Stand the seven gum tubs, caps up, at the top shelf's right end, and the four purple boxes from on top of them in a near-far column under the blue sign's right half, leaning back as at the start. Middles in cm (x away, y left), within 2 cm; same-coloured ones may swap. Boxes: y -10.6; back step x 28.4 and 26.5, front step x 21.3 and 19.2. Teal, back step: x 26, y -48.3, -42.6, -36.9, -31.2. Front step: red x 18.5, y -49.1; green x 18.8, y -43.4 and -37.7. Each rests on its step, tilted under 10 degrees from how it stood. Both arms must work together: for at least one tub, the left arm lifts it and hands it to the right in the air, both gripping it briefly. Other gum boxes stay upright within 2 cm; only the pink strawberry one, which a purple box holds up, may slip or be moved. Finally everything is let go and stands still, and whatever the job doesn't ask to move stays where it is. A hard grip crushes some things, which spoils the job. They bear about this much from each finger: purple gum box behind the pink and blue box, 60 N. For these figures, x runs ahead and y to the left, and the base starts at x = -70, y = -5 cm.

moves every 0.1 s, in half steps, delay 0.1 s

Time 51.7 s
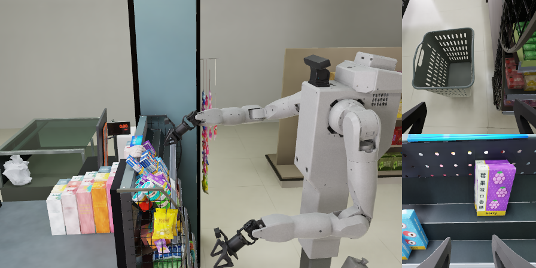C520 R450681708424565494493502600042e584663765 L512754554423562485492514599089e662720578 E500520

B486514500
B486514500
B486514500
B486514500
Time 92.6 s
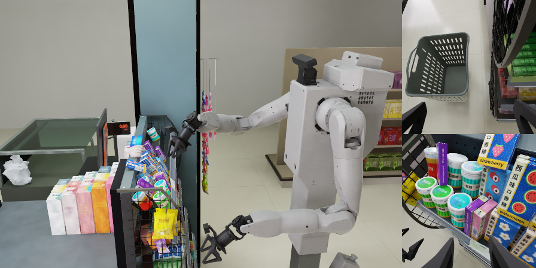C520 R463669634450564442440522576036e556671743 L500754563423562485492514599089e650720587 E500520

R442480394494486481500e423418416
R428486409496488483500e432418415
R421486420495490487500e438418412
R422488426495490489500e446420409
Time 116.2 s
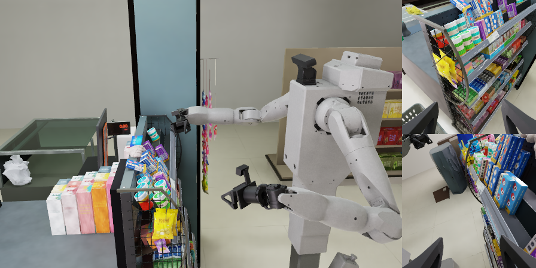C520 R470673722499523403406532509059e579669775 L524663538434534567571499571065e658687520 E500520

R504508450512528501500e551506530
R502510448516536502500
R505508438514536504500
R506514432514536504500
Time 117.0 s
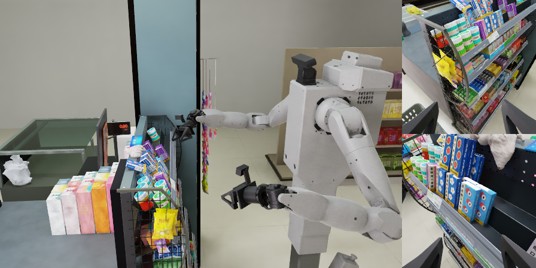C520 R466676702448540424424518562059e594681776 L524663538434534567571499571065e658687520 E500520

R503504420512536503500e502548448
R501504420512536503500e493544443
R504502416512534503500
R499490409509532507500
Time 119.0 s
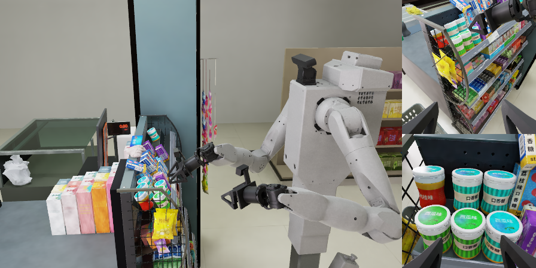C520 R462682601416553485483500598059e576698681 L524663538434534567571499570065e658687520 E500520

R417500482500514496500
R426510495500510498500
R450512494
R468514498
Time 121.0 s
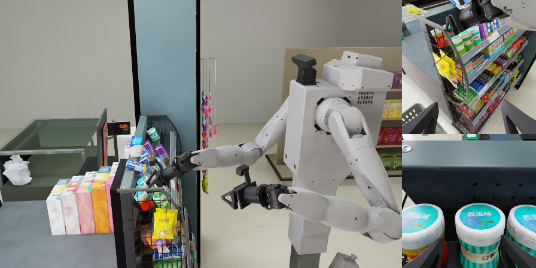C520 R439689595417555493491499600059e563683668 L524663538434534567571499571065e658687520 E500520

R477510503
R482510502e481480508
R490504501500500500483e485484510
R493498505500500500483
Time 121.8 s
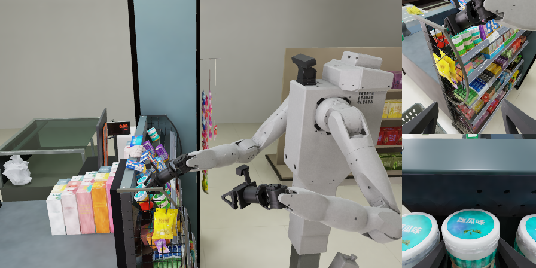C520 R435691593417555492490499600047e560680669 L524663538434534567571499571065e658687520 E500520

R491466509498500514505
R486450512500500520500e489498527
R496444520500502520500
R505444525498502516500
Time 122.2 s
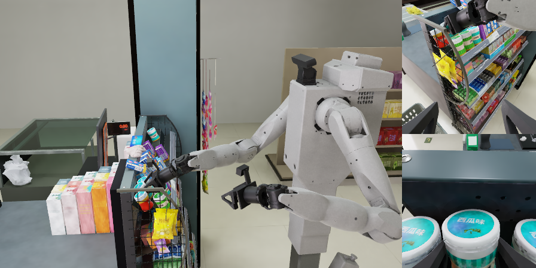C520 R435689593414550492489499599047e560680671 L524663538434534567571499571065e658687520 E500520

R533450524499498510500
R562466517500494502500
R585476510500492498500
R595478501498490498500
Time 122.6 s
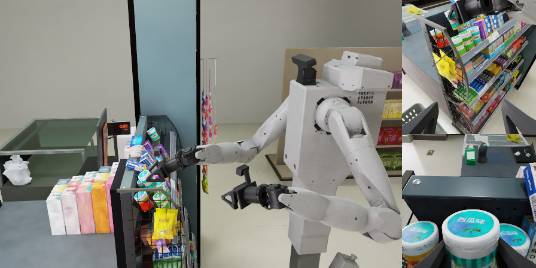C520 R440677598410543491489498599047e561685678 L524663538434534567571499571065e658687520 E500520

R595470497498490500500
R593470499498492500500e554546500
R575474515500492500500e550542506
R561484529498492498500
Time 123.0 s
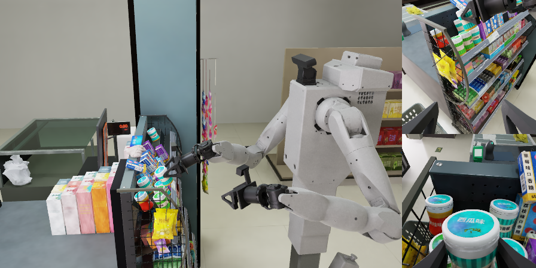C520 R460671599411544485482498598047e570694683 L524663538434534567571499571065e658687520 E500520

R539496559500490498500
R517498593500490498500
R502502637502492498500
R502506653502490496500e519520627
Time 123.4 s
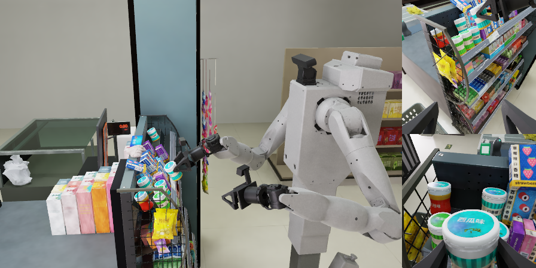C520 R467670610414545477474500597047e575701693 L524663537434534567571499571065e659687520 E500520

R505506656502490496500
R505508660502492496500
R501508659502496496500e515484659
R496504667e514470667
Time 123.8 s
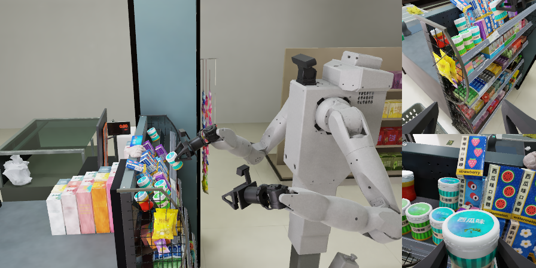C520 R467671637416548472469500595047e578702716 L524663537434534567571499571065e659687520 E500520

R488496682502504498500e518460669
R482494699504508498500e523448676
R481496709504510497500e529438679
R480496717504510497500e537426682
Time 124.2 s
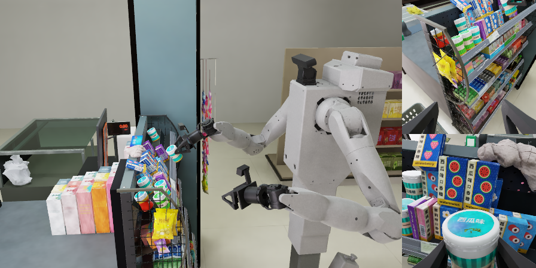C520 R465671657417549473469500595047e580699735 L524663537434534567571499571065e659687520 E500520

R479496725502512496500e544414683
R478492735502514496500e550402685
R477492743502514496500e556388684
R474492751504514497500e561374681
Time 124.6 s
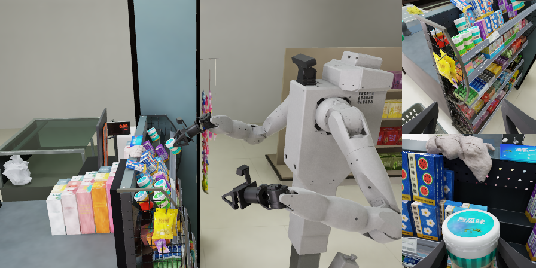C520 R462672685417550477474500596047e584690759 L524663537434534567571499571065e659687520 E500520

R473492761505514495500e565362677
R471490773505516495500e570352668
R470488782505516495500e572346658
R469484790505518495500e573344646
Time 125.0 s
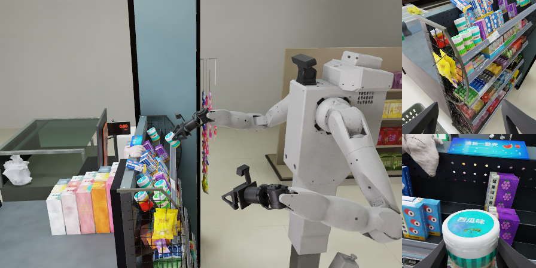C520 R460672707417552480477501597047e590679775 L524663537434534567571499571065e659687520 E500520

R471484795504518497500e571344629
R471482795502518496500e565350613
R461482791504516497500e550366589
R452482784504516497500e529388564
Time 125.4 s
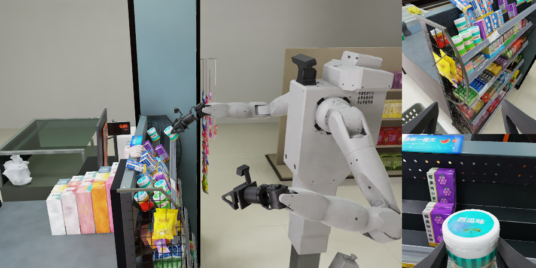C520 R455673740418555485483501598046e597663791 L524663537434534567571499571065e659687520 E500520

R434486762504514498500e496426532
R422482714506512501500e462466497
R422484632500506502500
R426496578
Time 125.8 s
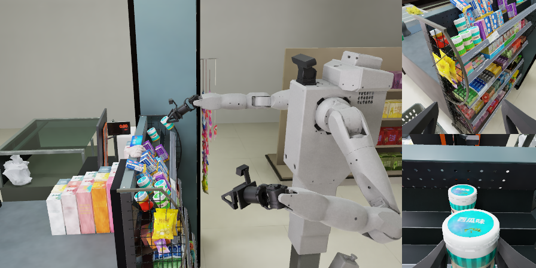C520 R445672786418557494491498600046e597651796 L524663538434534567571499570065e658687520 E500520

R431514556
R435516543e434508460
R450510518
R466502498
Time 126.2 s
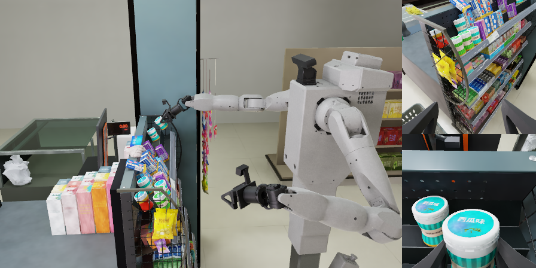C520 R434677796418558493491499600046e587653790 L524663538434534567571499570065e658687520 E500520

R483498488
R493498493
hold
hold
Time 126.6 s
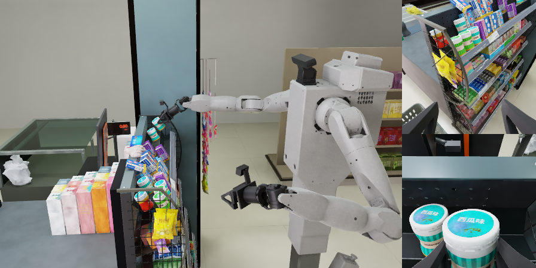C520 R430678795418557492490500600046e583654788 L524663538434534567571499570065e658687520 E500520

R498496498
R498496498
R498496500
R498496500
hold
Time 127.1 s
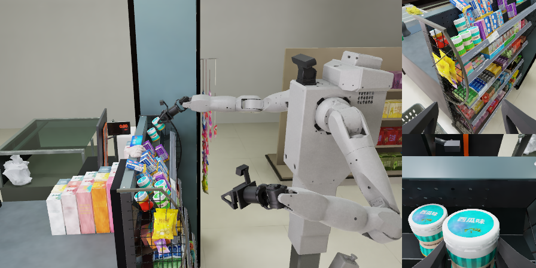C520 R430678795418556492491500600046e583654788 L524663538434534567571499570065e658687520 E500520

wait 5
R498502500498498502500
R496506500496496504500
R490516499491492507500
R484526498487486511500
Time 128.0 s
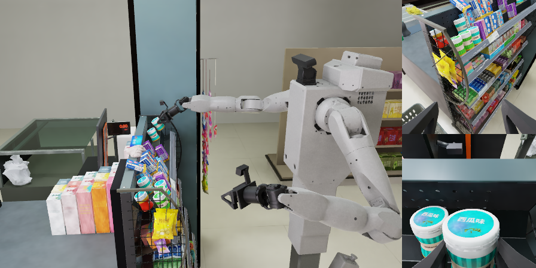C520 R429678795417554488488502599046e582654787 L524663538434534567571499570065e658687520 E500520

R480534498484484512500
R480536498482486512500
R480530496485488510500
R480528498489490509500
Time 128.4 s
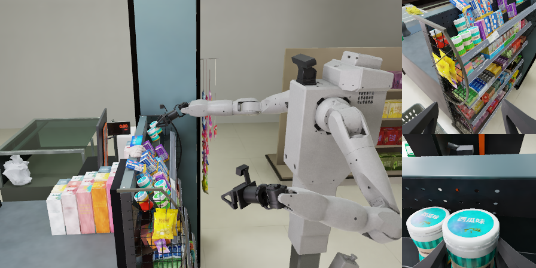C520 R426685794415545473476512596046e578657783 L524663538434534567571499570065e658687520 E500520

R482518500493494505500
R484512502
R492502501
R496496498
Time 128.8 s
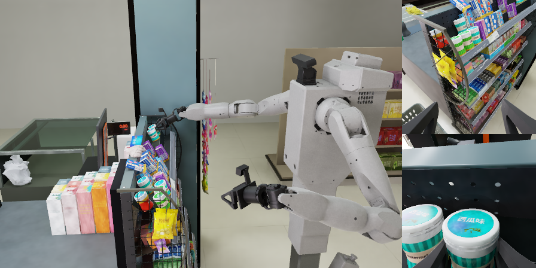C520 R423689794415541469472514595046e573658778 L524663538434534567571499570065e658687520 E500520

R500498500500500500521
R500498502500500500521
R500498500500500500513
hold
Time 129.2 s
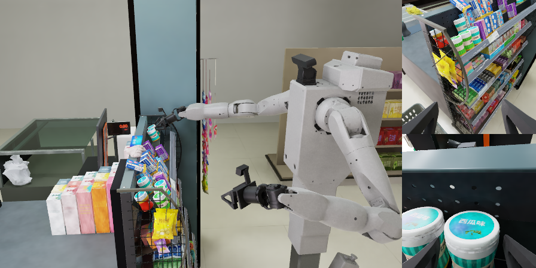C520 R423689794414541469472514595065e573658778 L524663538434534567571499570065e658687520 E500520

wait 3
R509494509
R516492516
R537482526
R555472543
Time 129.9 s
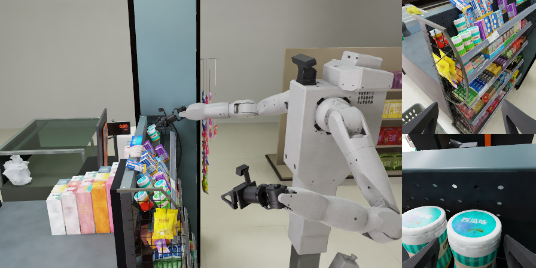C520 R424688794415541468471515595066e575658779 L524663538434534567571499571065e658687520 E500520

R561472533502502500505
R558480519502502498505
R553490482
R539498475502500500500
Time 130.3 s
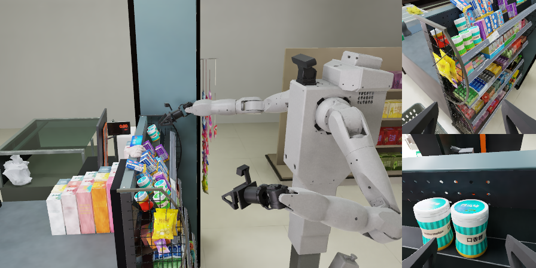C520 R434682798414540469472515595070e586656789 L524663537434534567571499571065e659687520 E500520

R539500460
R530500471
R537498460502498500500
R539490462
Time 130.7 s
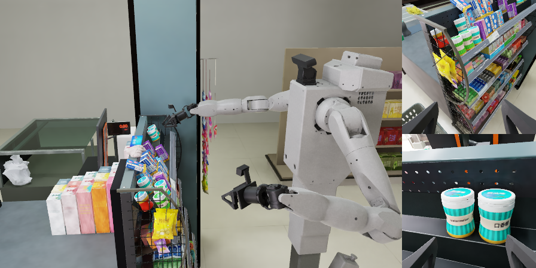C520 R440682790414540468471515595070e594655793 L524663537434534567571499571065e658687520 E500520

R549486447502496502500
R548498451502498500500
R551498428502498500489
R537498442502498500489
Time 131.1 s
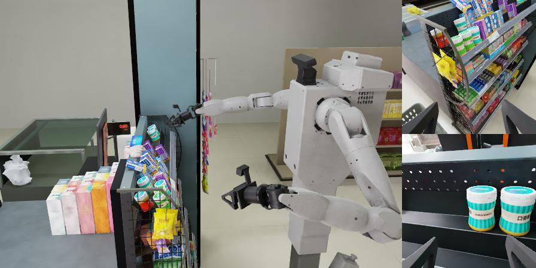C520 R447679782413538468472514595070e603651799 L524663537434534567571499571065e658687520 E500520

R546496415502496500495
R539492394506500501500
R540496354506494499500
R526494350506494499500
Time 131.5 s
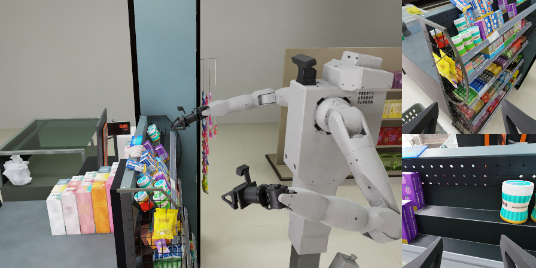C520 R456678763412538470472511595059e609647802 L524663538434534567571499571065e658687520 E500520

R520500345506494497500
R516496343504494498500e470570460
R514486343502494500500e463576453
R516490343502496500500
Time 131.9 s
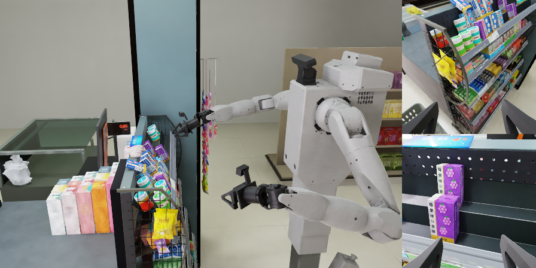C520 R460679734414542470470506595059e605656797 L524663538434534567571499571065e658687520 E500520

R514488343504494500500
R514486343504494500500
R514482347504496500500
R512480344502496500500
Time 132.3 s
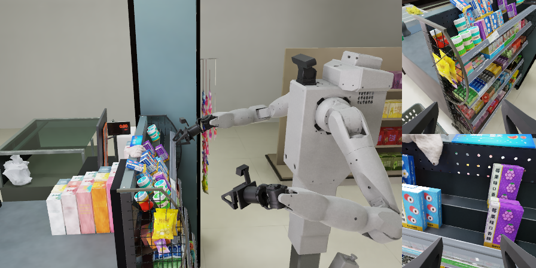C520 R463679706415544471469502595059e596670785 L524663538434534567571499571065e658687520 E500520

R512484342502496500500
R511486340502500500500
R511486336502502500500e433558381
R512488328502504500500e431556365
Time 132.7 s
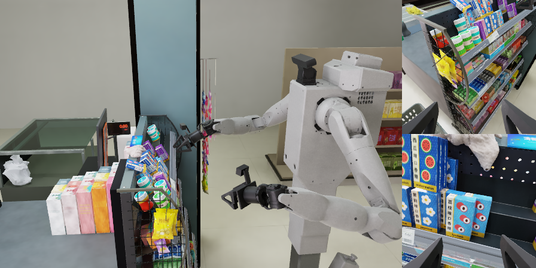C520 R466679679415546473469499595059e585682769 L524663538434534567571499571065e658687520 E500520

R512488316502506500500e431554347
R510488310502508500500e436554327
R509492302502512500500e442550308
R511492288502512500500e453554279
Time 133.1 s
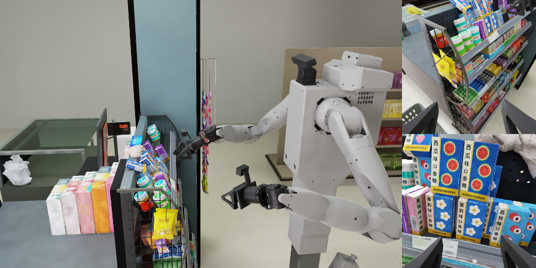C520 R467679656415547477473497596059e576690749 L524663538434534567571499571065e658687520 E500520

R513492272504514500500e495576217
R506494273504516500500e518574190
R505500267504518498500e537564170
R484506279506526497500e542546159
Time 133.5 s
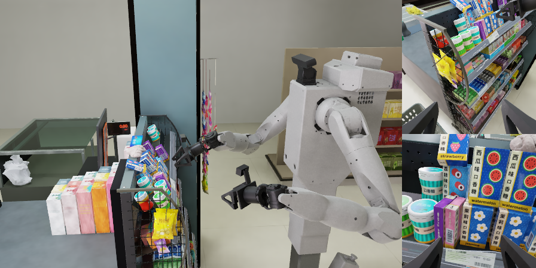C520 R467678638413545481477496597059e573696728 L524663538434534567571499571065e658687520 E500520

R464514288507530495500e538522158
R434518309509536495500e525492167
R408522326511542493500e510464175
R395530347511540493500e498446210
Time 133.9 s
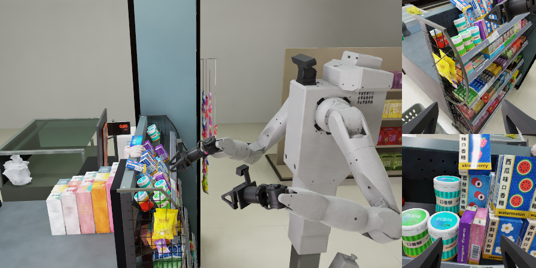C520 R462679625411545488484495599059e574700706 L524663538434534567571499571065e658687520 E500520

R389538364511536493500e485432247
R399534383509528495500e483430289
R417532402507520495500e481436333
R443524421505512495500e488448376
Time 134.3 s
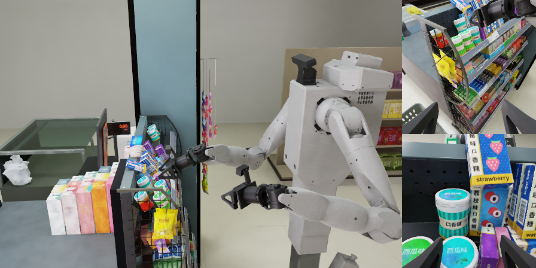C520 R450683617411546502498492600059e573697685 L524663538434534567571499571065e658687520 E500520

R471514440502506496500e493464421
R492502465
R499494492
R497498506
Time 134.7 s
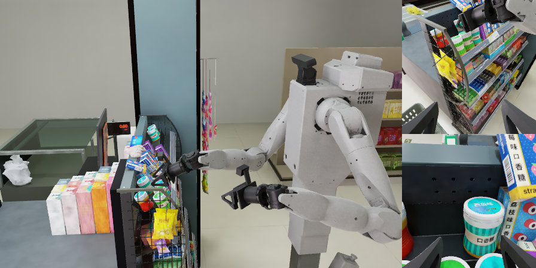C520 R445685606412548505501490600059e571691670 L524663538434534567571499571065e658687520 E500520

R497500506
R497500506
R497500506
R497500506
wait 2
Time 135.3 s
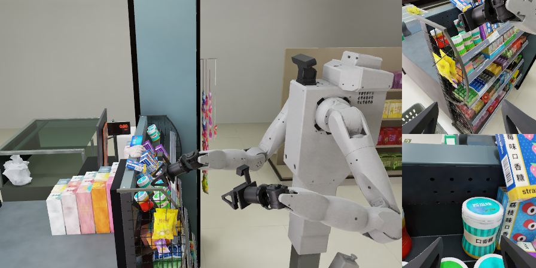C520 R445685607412548506501490600059e571691670 L524663537434534567571499571065e658687520 E500520

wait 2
R494500499
R486502498500502496500
R472506499503506494500
R462504501501508494500
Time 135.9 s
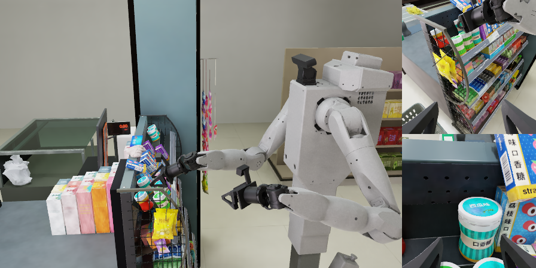C520 R442688609413549508503489599059e570690670 L524663537434534567571499571065e658687520 E500520

R466500494500506496500
R472502495500506500500
R476506497500506500500
R480508500498506500500
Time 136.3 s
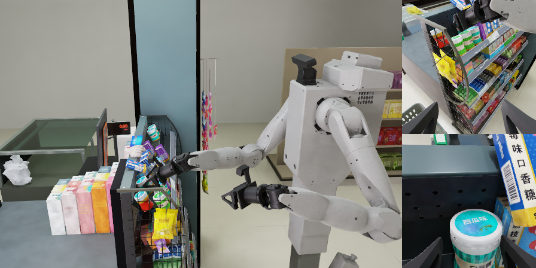C520 R435689609415551513508489599059e566685667 L524663537434534567571499571065e658687520 E500520

R484506498
R486502498500504500500
R492496497500502500482
R498492496500500500482
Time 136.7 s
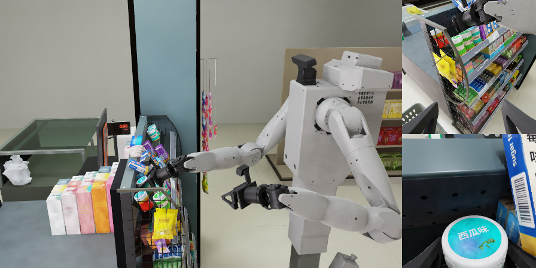C520 R432692610416551515511489599055e564682665 L524663537434534567571499571065e658687520 E500520

R500494496500500500491
R500494496500500500493
R502488486500500504494
R501480476499500506494
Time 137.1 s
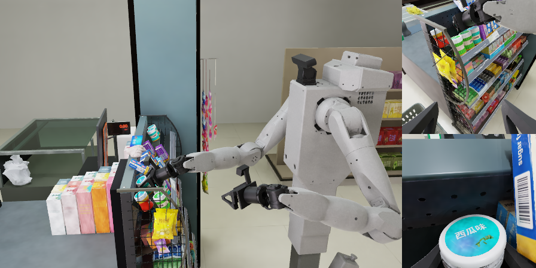C520 R432692611416551516512489599048e564682665 L524663537434534567571499571065e658687520 E500520

R500470470499496510494
R498460464498490514504
R497456473498484516500
R495454487498482514500
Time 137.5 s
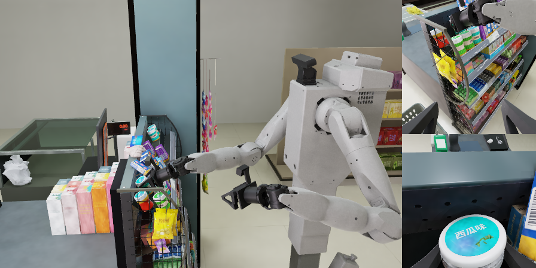C520 R432689604412546511508491599048e564682665 L524663537434534567571499571065e658687520 E500520

R502460514499486510500
R513468530501490508500
R546472524502490504500
R571476517500492502500
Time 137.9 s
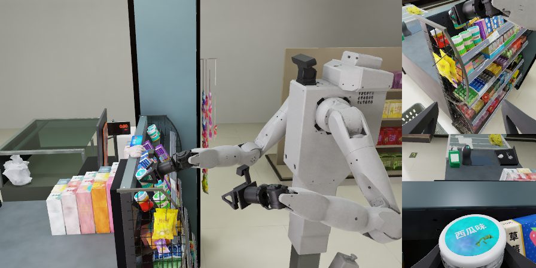C520 R433681605409540502499493600048e564684670 L524663537434534567571499571065e659687520 E500520

R588472505500492500500
R595470495500490500500
R595468493498490500500
R593466497498492502500
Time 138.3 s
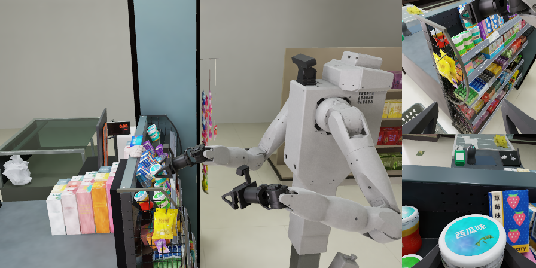C520 R451675607408540496492491599048e573695677 L524663537434534567571499571065e659687520 E500520

R574476519500492500500
R556484539498490498500e543534525
R532494572498488496500e532532552
R518500599497488494500
